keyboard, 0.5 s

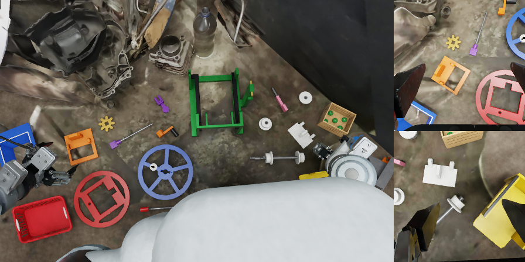R 411 992 141, 21 94 28, 77 3 -64, 72. L -364 866 127, 23 83 51, 75 18 -63, 91. Camera 1194, 0 98 22, 100 0 0

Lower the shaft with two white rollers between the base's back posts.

R> a25 f42 k1 e15 j13 x34 L> a2 f60 w33 i12 q2 j1 x3
